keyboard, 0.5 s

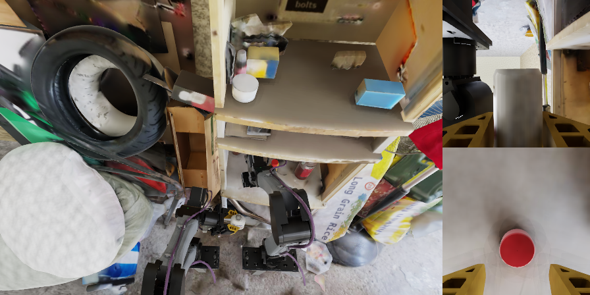R 127 950 436, -4 93 35, 99 -1 15, 45. L 45 877 226, 92 40 -5, 5 0 100, 30. Camera 1482, -1 84 54, 100 1 0

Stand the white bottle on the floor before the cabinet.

R> d17 r69 s121 k1 q2 L> x30
